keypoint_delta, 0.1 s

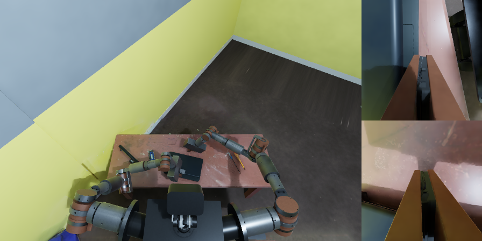R 75 1342 654, -35 93 13, 91 37 -20, 0. L 4 1301 446, 29 95 -8, -23 -1 -97, 0. Camera 1384, 1 82 57, 100 -1 0

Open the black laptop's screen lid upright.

R510497505500500501500500501 L495512474509500534509494533
